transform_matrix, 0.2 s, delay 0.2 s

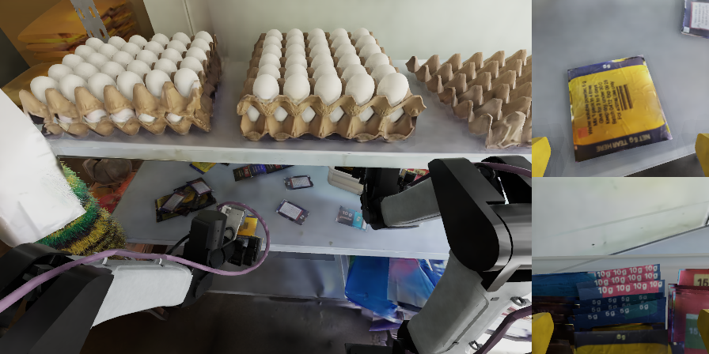R 429 -371 108, 75 -60 -28, -62 -79 2, 94. L 329 59 29, 68 -35 -65, -46 -89 0, 93. Camera -4 5 598, 68 -6 -73, -14 -99 -4
right matrix: 0.231 -0.618 0.751 0.429 -0.158 -0.786 -0.598 -0.371 0.960 0.019 -0.279 0.108; gripper: 0.094
left matrix: 0.574 -0.463 0.676 0.329 -0.298 -0.887 -0.354 0.059 0.763 0.002 -0.647 0.029; gripper: 0.093

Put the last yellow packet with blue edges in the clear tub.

right matrix: 0.246 -0.611 0.752 0.428 -0.175 -0.792 -0.585 -0.374 0.953 0.012 -0.302 0.098
left matrix: 0.541 -0.463 0.702 0.323 -0.279 -0.886 -0.369 0.062 0.793 0.004 -0.609 0.043; gripper: 0.094
